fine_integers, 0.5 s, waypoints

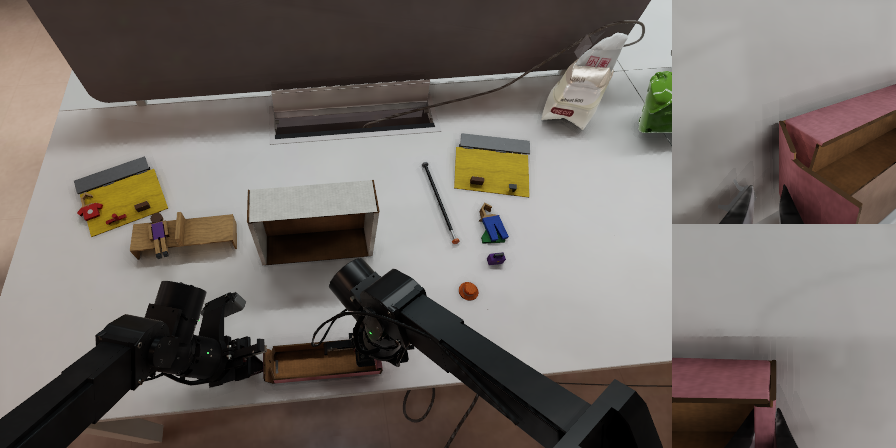R 335 -77 25, 1 -1 -100, 3 -100 1, 8. L 324 122 32, 2 -57 -82, 3 -82 57, 14. Camera 164 0 748, 51 -3 -86, -6 -100 0
33452,-7657,2496,31338,458,208,843,32436,12240,3158,25333,477,164,1362

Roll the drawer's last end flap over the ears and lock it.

33454,-7403,2392,31374,382,44,0,32464,9739,3862,25793,613,177,2409
